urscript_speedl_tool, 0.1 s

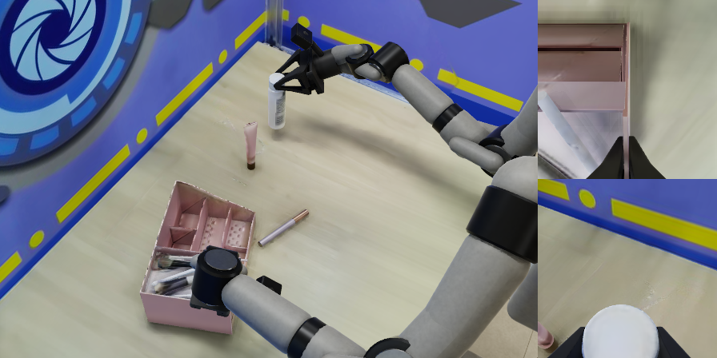R 35 956 1051, -89 45 3, 5 2 100, 35. L -91 1025 546, -16 99 4, -16 2 -99, 2. Camera 1133, 1 78 63, 100 -1 0

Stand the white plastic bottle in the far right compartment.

speedl(in_tool([0.234, -0.038, -0.086, 0.02, 0.00, 0.02]), a=5) # right
rq_move(168) # right
speedl(in_tool([0.000, 0.000, 0.000, 0.00, 0.00, 0.00]), a=5) # left
rq_move(255) # left
